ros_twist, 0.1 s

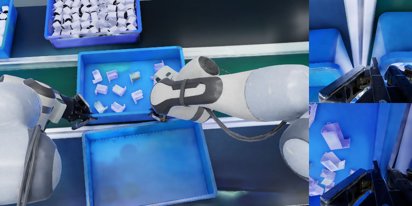R 503 4 72, 2 46 -89, -100 2 -2, 12. L 505 216 66, 1 -63 -78, 100 -1 1, 11. Camera 51 31 1081, 44 -4 -90, -8 -100 0

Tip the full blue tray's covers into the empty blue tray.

right_twist: {linear: {x: 0.033, y: -0.001, z: 0.094}, angular: {x: 0.00, y: 0.08, z: 0.01}}
right_gripper: {position: 0.000}
left_twist: {linear: {x: 0.033, y: -0.001, z: 0.093}, angular: {x: 0.00, y: 0.11, z: 0.00}}
left_gripper: {position: 0.000}
